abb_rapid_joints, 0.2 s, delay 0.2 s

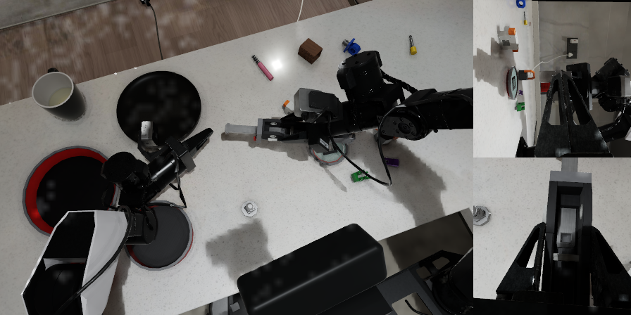R joints 16 96 -54 -9 32 -36, 382 -143 125, 38 69 -61, 88 -48 0, 34. L joints -24 132 -66 -74 -48 -78, 446 -1 107, 31 -95 2, 0 2 100, 0. Camera 186 51 718, 29 -13 -95, -41 -91 0
T_ROB_R: MoveAbsJ [15.5,95.8,-54.5,-9.4,31.7,-36.0], vmax, fine, tool0;
T_ROB_R: g_MoveTo 34.1;
T_ROB_L: MoveAbsJ [-24.2,132.0,-65.6,-74.4,-47.5,-77.8], vmax, fine, tool0;
T_ROB_L: g_MoveTo 0.0;

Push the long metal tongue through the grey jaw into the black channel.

T_ROB_R: g_MoveTo 0.0;
T_ROB_L: MoveAbsJ [-25.2,132.8,-68.6,-71.8,-46.7,-77.7], vmax, fine, tool0;
